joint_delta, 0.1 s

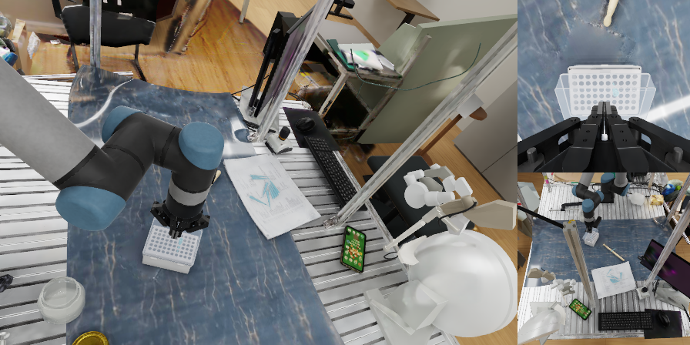R joints -211 -80 116 -127 -90 -97, 489 -140 125, 0 0 -100, 91 -41 0, 1. Camera 325 -508 782, 46 56 -69, 89 -31 34

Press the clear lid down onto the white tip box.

R521523510469501521499
